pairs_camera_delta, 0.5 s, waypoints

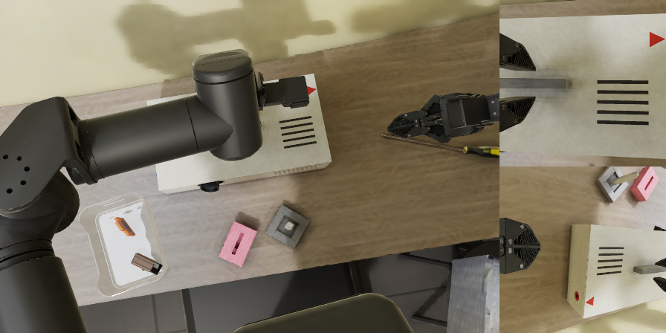R 291 -82 866, -62 12 77, -16 -99 2, 0. L -25 -82 884, 2 14 99, 17 98 -14, 34. Camera 990, 0 -17 -99

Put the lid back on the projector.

R: position x=+0 y=+0 z=+0 | L: position x=-40 y=+21 z=-59 rotation rx=-0.1 ry=+0.1 rz=-0.1 grip=+1
